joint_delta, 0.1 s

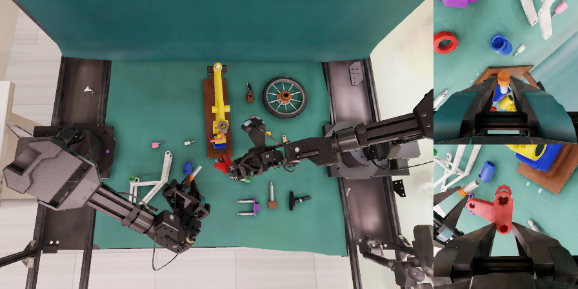R joints 8 2 39 4 8 68, -71 -37 103, -10 64 -76, 41 -67 -62, 19. L joints -35 31 3 37 90 92, -106 99 80, 74 2 -67, 50 66 57, 15. Camera -150 25 793, 22 -2 -97, 0 -100 2

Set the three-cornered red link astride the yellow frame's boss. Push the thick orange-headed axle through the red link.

R513523522501350521481 L507465558540521571485
